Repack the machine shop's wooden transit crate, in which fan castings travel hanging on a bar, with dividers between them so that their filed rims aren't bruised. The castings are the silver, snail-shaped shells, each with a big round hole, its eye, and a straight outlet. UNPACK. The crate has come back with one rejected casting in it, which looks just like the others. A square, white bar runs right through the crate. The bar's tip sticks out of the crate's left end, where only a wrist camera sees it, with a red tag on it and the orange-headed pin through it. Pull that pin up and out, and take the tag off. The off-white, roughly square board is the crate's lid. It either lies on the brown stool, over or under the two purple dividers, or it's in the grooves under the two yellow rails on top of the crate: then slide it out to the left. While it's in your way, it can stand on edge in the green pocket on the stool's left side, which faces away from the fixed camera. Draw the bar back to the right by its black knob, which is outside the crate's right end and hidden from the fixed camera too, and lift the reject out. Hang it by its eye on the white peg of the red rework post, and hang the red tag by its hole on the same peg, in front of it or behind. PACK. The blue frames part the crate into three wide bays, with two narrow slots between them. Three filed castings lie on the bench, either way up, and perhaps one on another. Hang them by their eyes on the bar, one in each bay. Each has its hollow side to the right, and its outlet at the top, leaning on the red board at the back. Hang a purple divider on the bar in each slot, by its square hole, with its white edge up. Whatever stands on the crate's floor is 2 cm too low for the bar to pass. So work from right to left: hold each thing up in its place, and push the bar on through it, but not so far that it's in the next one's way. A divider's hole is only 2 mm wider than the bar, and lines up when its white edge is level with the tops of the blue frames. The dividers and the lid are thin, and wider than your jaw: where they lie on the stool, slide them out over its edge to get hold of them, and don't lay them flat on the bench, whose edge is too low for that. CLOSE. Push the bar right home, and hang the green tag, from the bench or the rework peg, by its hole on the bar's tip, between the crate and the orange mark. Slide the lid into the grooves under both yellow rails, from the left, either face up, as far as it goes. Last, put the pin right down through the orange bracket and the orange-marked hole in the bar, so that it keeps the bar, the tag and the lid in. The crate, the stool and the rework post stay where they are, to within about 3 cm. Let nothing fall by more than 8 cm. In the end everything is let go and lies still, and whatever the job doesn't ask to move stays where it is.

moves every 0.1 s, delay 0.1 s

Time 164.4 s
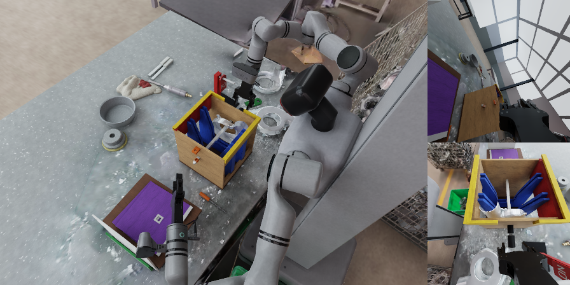C556 R533731451485597479420500560055e592667485 L477699352498505600535407505044e528679277

L505498516494511516500
L506499514494511516500
L506499513494511515500
L506499513494511515500
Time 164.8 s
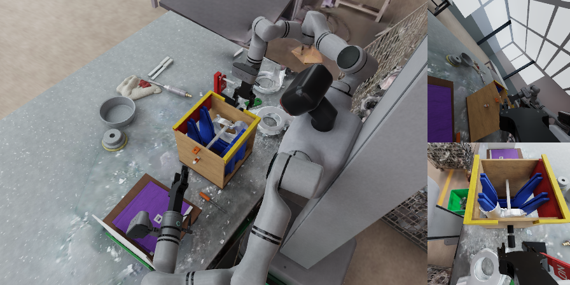C556 R533731451485597479420500560055e592667485 L480698358511514598556417505044e521676279

L506499512494512516500
L505500510494512516500
L505500510494511516500e486495507
L505501510494511516500e487495506
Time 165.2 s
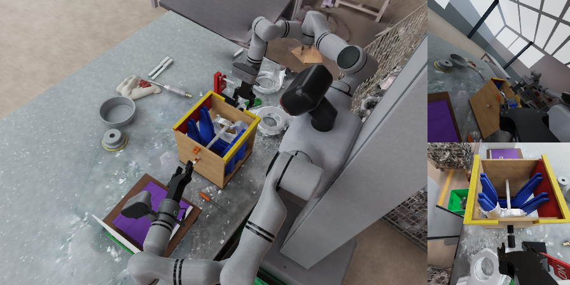C556 R533731451485597479420500560055e592667485 L482698363523527593576435500044e515672281

L505501509494512516500
L504501509494512515500
L503501509494512515500
L503502508495512516500
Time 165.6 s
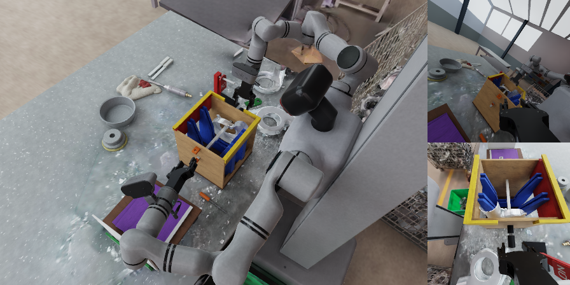C556 R533731451485597479420500560055e592667485 L484699366530538587586450492044e510670283

L502502508495512516500
L501502508494511515500
L500502509495511516500
L498502509495512516500
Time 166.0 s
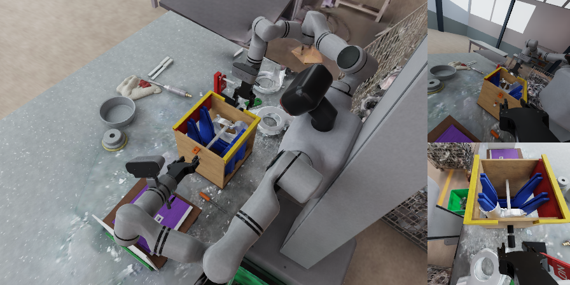C556 R533731451485597479420500560055e592667485 L485700369534551579593470479044e505666287

L497503509495512516500
L497501509496511515500
L497502508496509512500
L497501507497507510500
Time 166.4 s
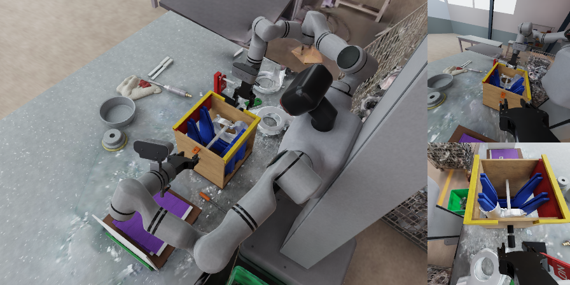C556 R533731451485597479420500560055e592667485 L484701373535562570593486466044e500662290

L497501506497507510500
L497502506497507510500
L497501507498507510500
L498501505499505507500
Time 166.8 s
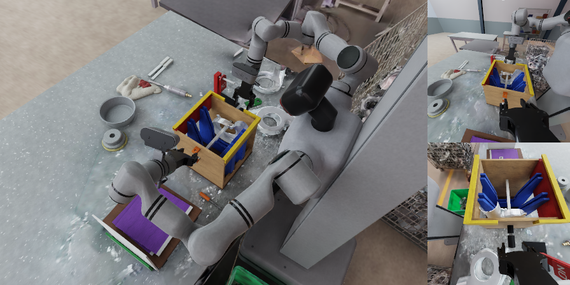C556 R533731451485597479420500560055e592667485 L484701375533569565590498457044e498660293

L498500502499502503500
hold
hold
hold
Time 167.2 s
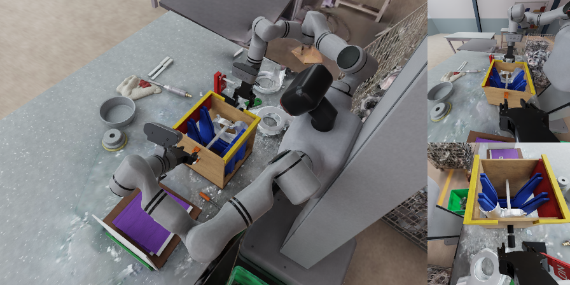C556 R533731451485597479420500560055e592667485 L483701376532570564589500455044e497659294

hold
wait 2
R499508499500500500481
R498514497500499500481
R498516496499499500487
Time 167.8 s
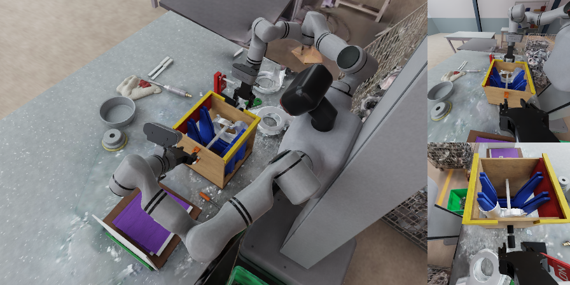C556 R532734450485597480419500559039e592668485 L483701376532570564590500455044e497659294

R498512497
R499509498
R498508498
R498508498
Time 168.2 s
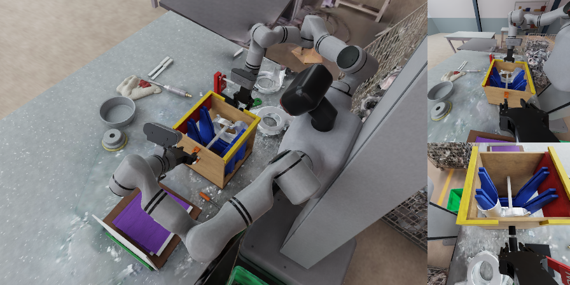C556 R532738449485597479419500559036e592670484 L483701376532570564590500455044e497659294

R499508498
R499508498
R499507498
R499503499
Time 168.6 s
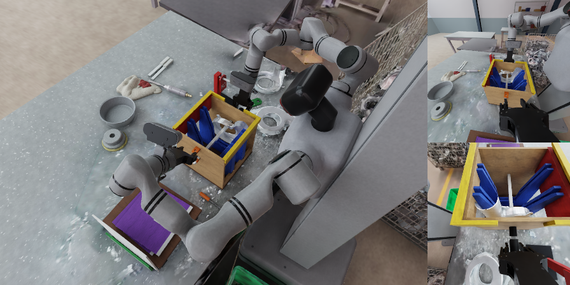C556 R531741449485597479419500559036e592672484 L483701376532570564590500455044e497659294

hold
hold
hold
R500500500500500500464
R500500500500500500464
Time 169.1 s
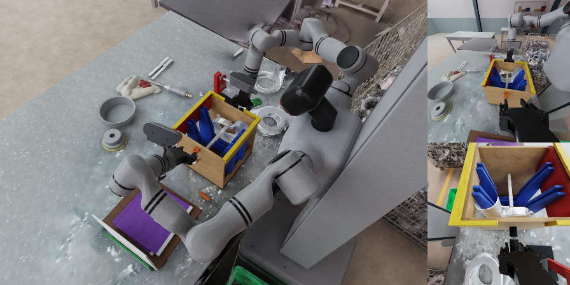C556 R531741449485597479419500559024e592672484 L483701376532570564590500455044e497659294

R500500500500500500476
R500500499500500500476
R500500499500500500476
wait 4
R506500508
R512500516
R519501526
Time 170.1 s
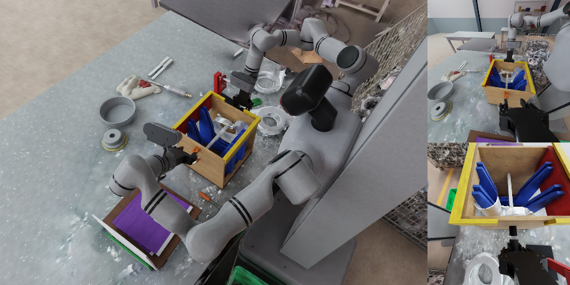C556 R533741451485596478419500559024e595672484 L483701376532570564590500455044e497659294

R522501530
R522501530
R523501531
R524501532
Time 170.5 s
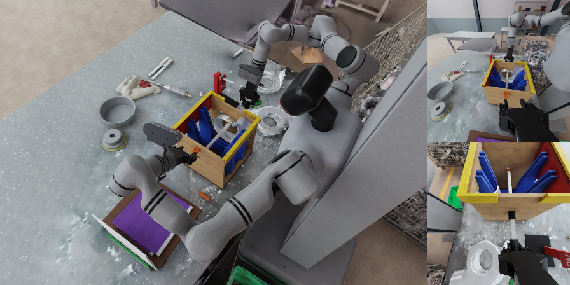C556 R542741463484596478419500558024e606671487 L483701376532570564590500455044e497659294

R523501531
R523501531
R524501533
R523501531
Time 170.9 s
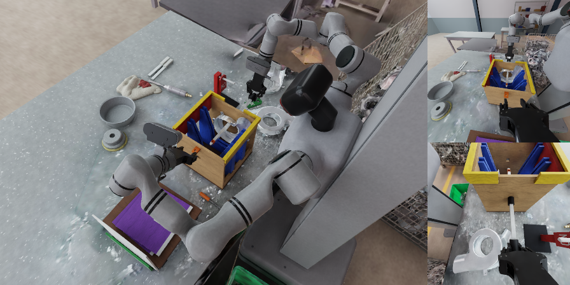C556 R549741473484596478419500558024e614669488 L483701376532570564590500455044e497659294

R523501532
R524501533
R523501532
R522501530
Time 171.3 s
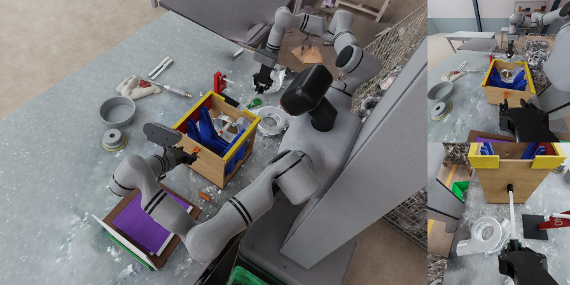C556 R557741484484596477419500558024e620667488 L483701376532570564590500455044e497659294

R520501527
R517501524
R514501520
R512501517
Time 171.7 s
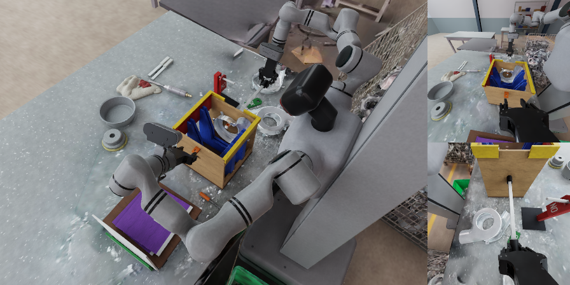C556 R563741492484596477419500558024e623666488 L483701376532570564590500455044e497659294

R508501511
R507501510
R508501511
R508501511
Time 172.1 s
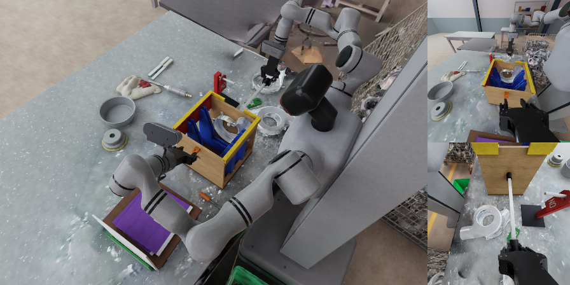C556 R565741494484596478419500558024e624665488 L483701376532570564590500455044e497659294

R507501511
R507501511
R507501511
R506501509
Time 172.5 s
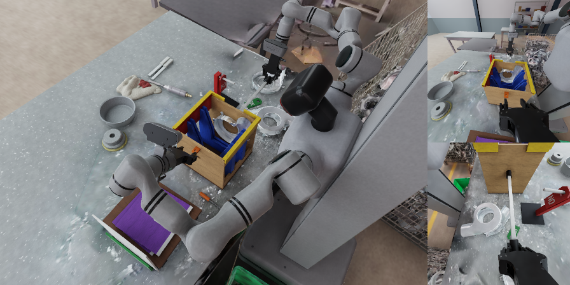C556 R567741497484596477419501558024e624665488 L483701376532570564590500455044e497659294

R504501506
R503501505
R503501505
R503501505
R503501505
R503501505
R503501505
R503501505
R503501505
R503501505
R503501505
R503501505
R503501505
R503486506502501499514
R503471508502501498510
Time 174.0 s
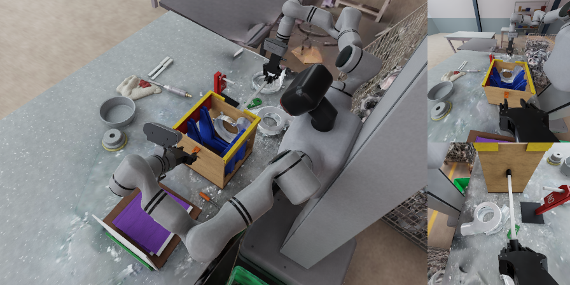C556 R568740498485596478419501559025e623663488 L483701376532570564590500455044e497659294

R491468499502501497508
R478477489502502495500
R473481483502501495500
R472484482502501495500
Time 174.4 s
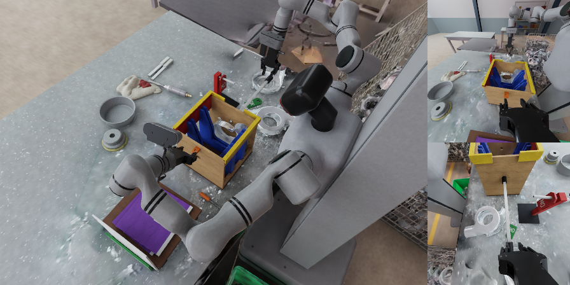C556 R561729495490598481422504562033e616658490 L483701376532570564590500455044e497659294

R473487481502501494500
R471487479502501495500
R482492487502500497500
R483494486502500497500
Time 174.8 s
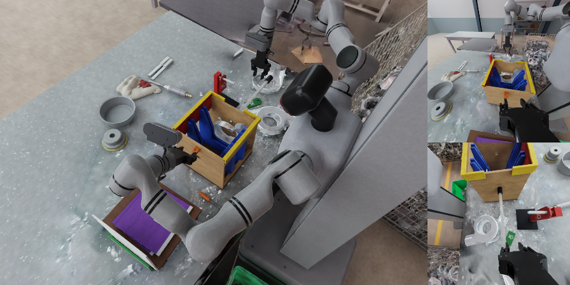C556 R551725487497599484424508564033e601656489 L483701376532570564590500455044e497659294

R481494481503503495500
R473491474504502496500
R484495484503500497500
R485494483503500498500
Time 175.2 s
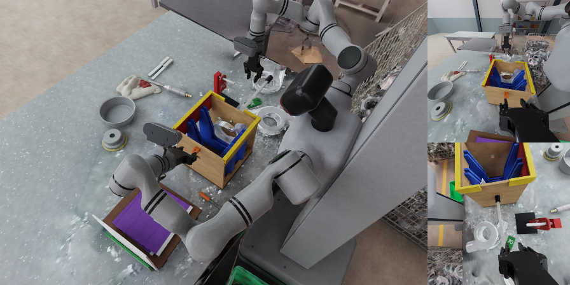C556 R543723479501599487426509566033e592654487 L483701376532570564590500455044e497659294

R483492479505503497500
R477490472505501497500
R486494483503500498500
R488492483503501498500
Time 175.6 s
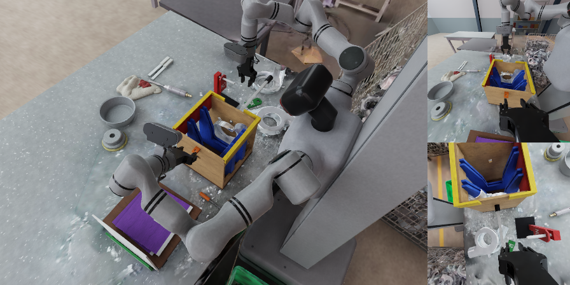C556 R536720471505600493428508569033e582652482 L483701376532570564590500455044e497659294

R487489478505503497500
R481485470506501498500
R489491482504500499500e483486487
R491490482504501499500e486484486
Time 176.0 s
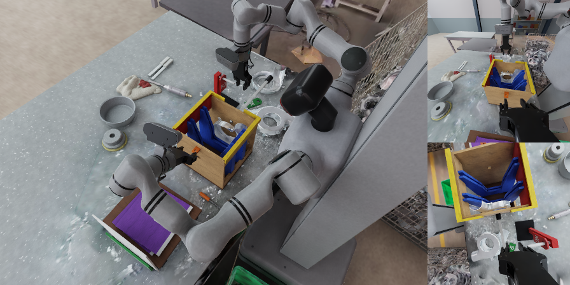C556 R531715462508600500432506573033e572647475 L483701376532570564590500455044e497659294

R489485477506503499500
R485482469507502499500
R492490481504501499500
R494492480504501499500
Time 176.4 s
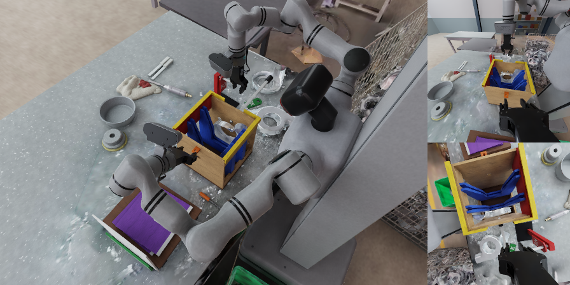C556 R527711453509599506434501575033e565642467 L483701376532570564590500455044e497659294

R494490474507503499500
R491488464508501499500e480481465
R495493479505500499500e490483478
R496498477504501501500
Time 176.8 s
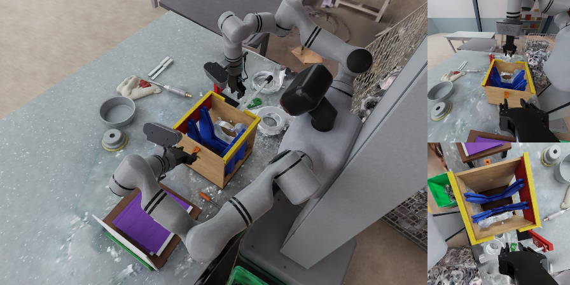C556 R525707443511598515436496577033e559638457 L483701376532570564590500455044e497659294

R498502472507504500500
R498504465508501499500
R500503477505500499500
R501505483504501500500
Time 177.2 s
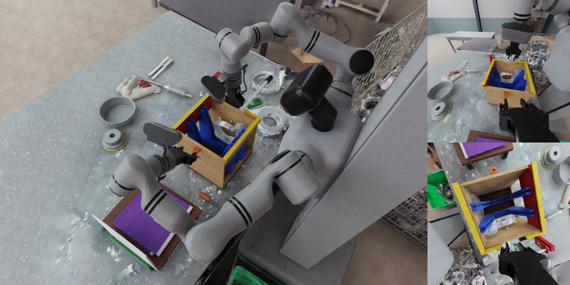C556 R524708432512597523439489578033e554636446 L483701376532570564590500455044e497659294

R501506485504502500500e496495482
R501507484504500500500e496495481
R500505486502501500500
R500504490502501500500
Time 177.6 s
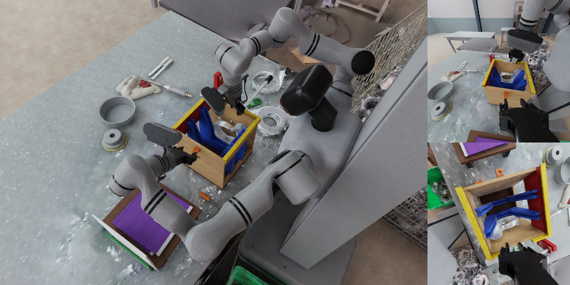C556 R525711427513595527441485579033e553636440 L483701376532570564590500455044e497659294

R500503492
R500503493501500500500
R500503493502501500500
R500503493e499496489
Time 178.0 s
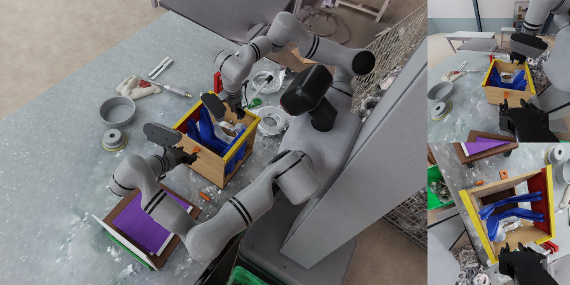C556 R525712423513595529442483580033e552636436 L483701376532570564590500455044e497659294

R500503494e500495490
R499501496
hold
hold
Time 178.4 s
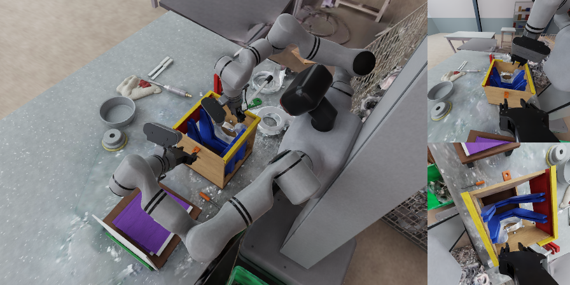C556 R525713422513594530442483579033e551636433 L483701376532570564590500455044e497659294

hold
R496509499500501499500
R492520498499501498500
R493525498
R496523499499500498500
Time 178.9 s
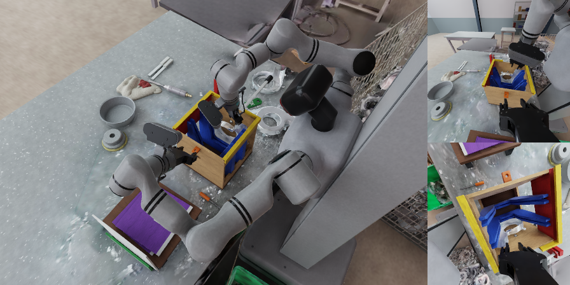C556 R523719421515595529442484580033e551639431 L483701376532570564590500455044e497659294

R498515500
R500512502
R502512504
R502512504
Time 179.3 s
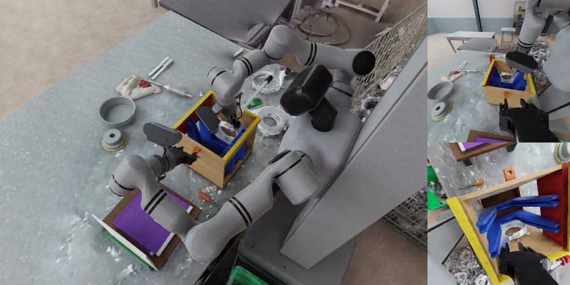C556 R522724422516595528442486580033e550643431 L483701376532570564590500455044e497659294

R501507502
R501506502
R501507502
R502508503
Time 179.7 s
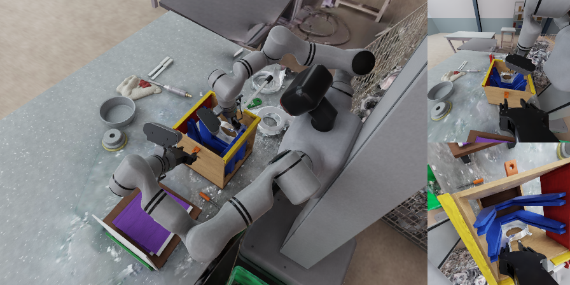C556 R523727423516595528442486580033e550644432 L483701376532570564590500455044e497659294

R502508503
R501507503
R500505502
R501502501
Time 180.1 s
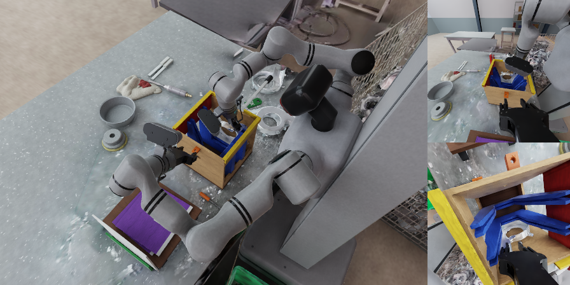C556 R523730423516595528442486580033e550645433 L483701376532570564590500455044e497659294

R501501500
hold
hold
R499500501499501500467
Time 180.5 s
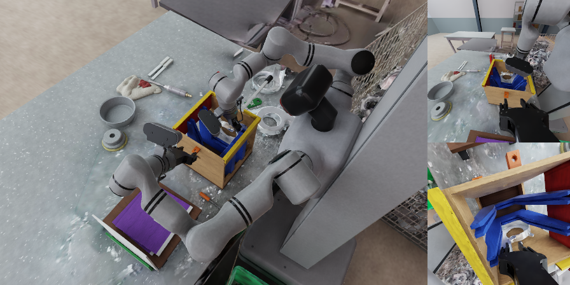C556 R523730423516595529442486580033e550646434 L483701376532570564590500455044e497659294

R499500501499501500467
R500500501500500500478
hold
hold
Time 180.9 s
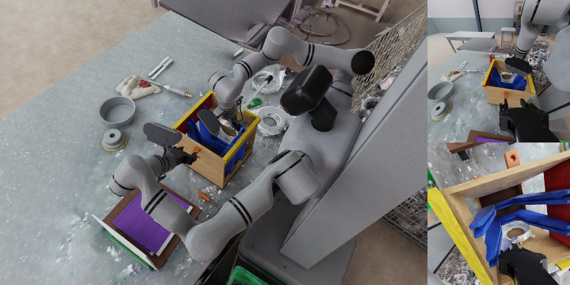C556 R523730424516595528442486580003e550645435 L483701376532570564590500455044e497659294

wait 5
R500488500499502502498
R501476501497503504498
R501467504497503505498
R501465505497503505498
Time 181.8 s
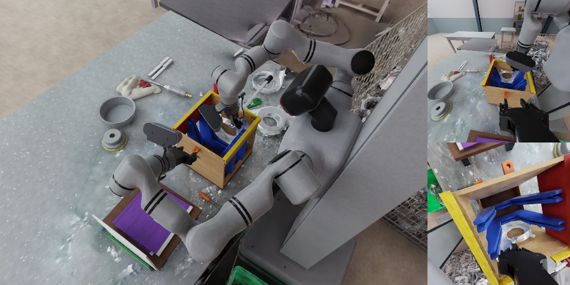C556 R524722424513596525445486582003e552640438 L483701376532570564590500455044e497659294

R501459504497502505498
R501453505497502504498
R501449505498501503498
R502448505497500503498
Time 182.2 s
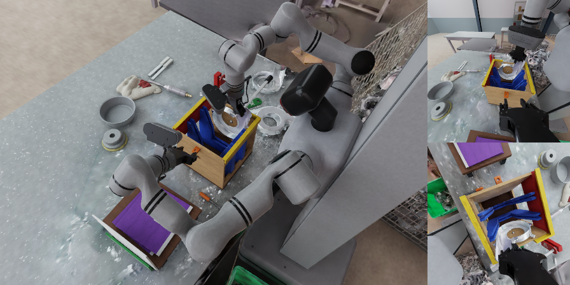C556 R525705425509597521447487584003e556630444 L483701376532570564590500455044e497659294

R503447506496500504498
R504447508495501504498
R505446510493501506498
R507445512491501508498
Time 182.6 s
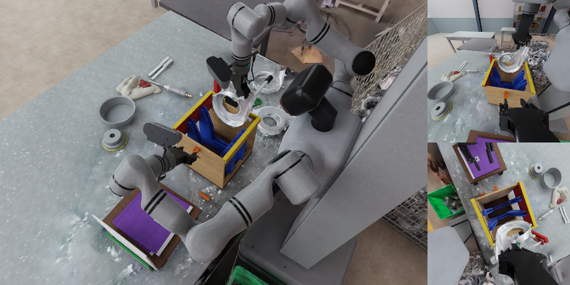C556 R527684427503599513447491585003e563620448 L483701376532570564590500455044e497659294

R506453520491497509498
R505462527492492509498e535480529
R502478533494488508498e534488531
R498488534496486508498
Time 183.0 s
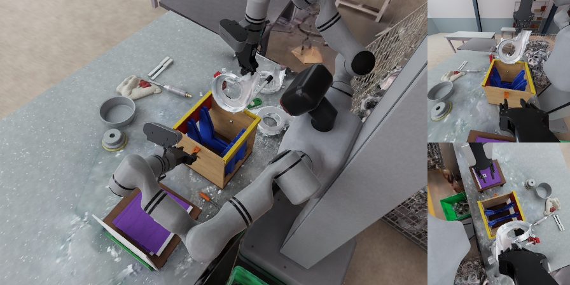C556 R529669437491600501438493578003e574614459 L483701376532570564590500455044e497659294

R498497535498485508498
R499499535498485508498
R500502534498485508498
R501504533498485508498
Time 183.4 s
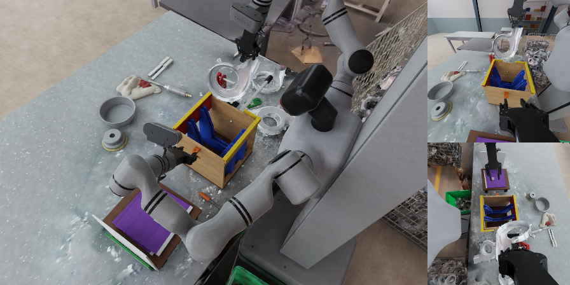C556 R528669451480598494419487558003e587617472 L483701376532570564590500455044e497659294

R503507531499485508498
R504509530499486508498
R505512529500485508498
R505513529500485508498
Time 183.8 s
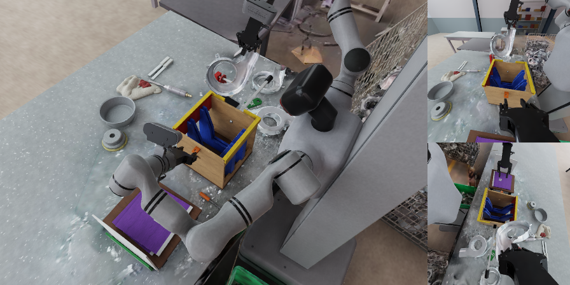C556 R530673463471595488410477536003e598622480 L483701376532570564590500455044e497659294

R507514526500485508498
R507514525501486508498
R508515524501486509498
R508515523501486509498
